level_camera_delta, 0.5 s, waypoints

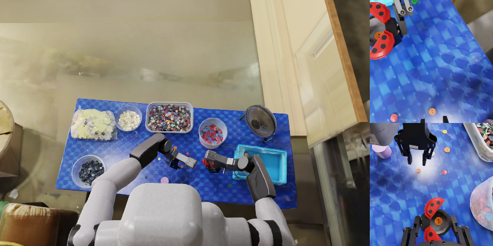R 147 1305 254, -53 83 18, 32 0 95, 52. L -13 1373 263, 31 93 -17, -49 0 -87, 31. Camera 1419, 1 94 34, 100 -1 0

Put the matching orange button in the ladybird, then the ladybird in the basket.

R500500500500500500459 L505511499500500500495
